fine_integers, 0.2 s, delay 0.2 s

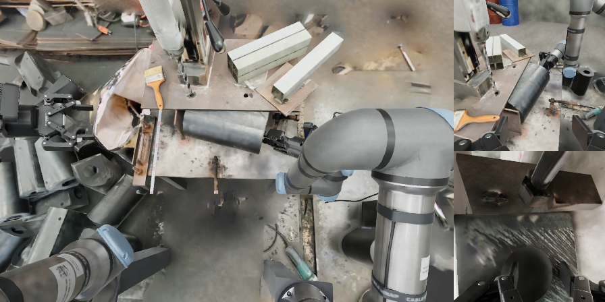R 543 -178 63, 37 85 -36, -16 -33 -93, 56. L 429 282 366, 27 -82 -50, -95 -31 -1, 82. Camera 213 -112 893, 30 8 -95, 10 -99 -5
54269,-17842,6324,-19075,4100,-2621,5603,42892,28192,36605,18718,-13583,10802,8229

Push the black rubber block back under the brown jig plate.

56155,-17675,6770,-18921,4341,-2990,5676,42878,28189,36604,18709,-13579,10780,8219
